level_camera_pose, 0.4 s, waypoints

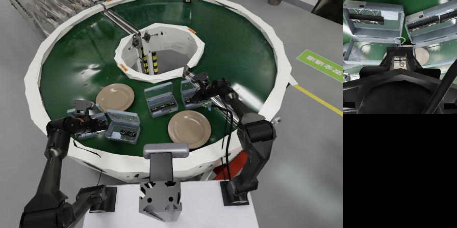R 134 759 591, -26 85 46, -89 -3 -46, 20. L -343 688 386, 3 85 53, -100 -2 9, 19. Camera 877, -1 84 54, 100 2 0
R534690398474585546411497454020 L414672346503585553400498509019

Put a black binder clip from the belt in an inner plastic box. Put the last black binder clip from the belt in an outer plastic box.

R543689406484578561404501473000 L418688351509582556401501516000
